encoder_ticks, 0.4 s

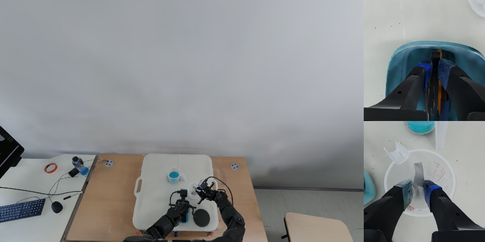R joints 43 27 -66 34 33 37 11, 399 -113 99, 50 64 -59, 79 -62 0, 11. L joints -27 9 45 45 -27 34 40, 321 -23 39, 41 -3 -91, -8 -100 -1, 7. Camera -88 14 1238, 70 -1 -72, 1 -100 3
2537,2358,1302,2433,2421,2464,2173,11,1741,2153,2561,2556,1737,2436,2504,7

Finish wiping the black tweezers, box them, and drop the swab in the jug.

2536,2361,1303,2439,2423,2463,2169,40,1741,2153,2560,2556,1737,2435,2502,26
